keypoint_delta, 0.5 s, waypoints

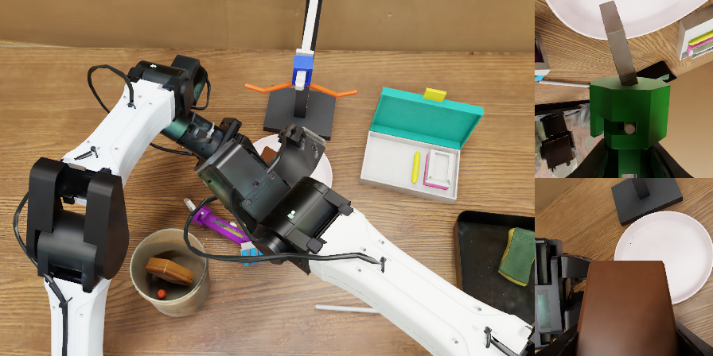R 10 641 327, -1 74 68, 86 35 -36, 48. L -5 725 383, 80 55 -26, 49 -33 81, 24. Camera 867, 1 89 46, 100 -1 0

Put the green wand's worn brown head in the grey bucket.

R494485473498496500490496505 L500499499488508482512492521
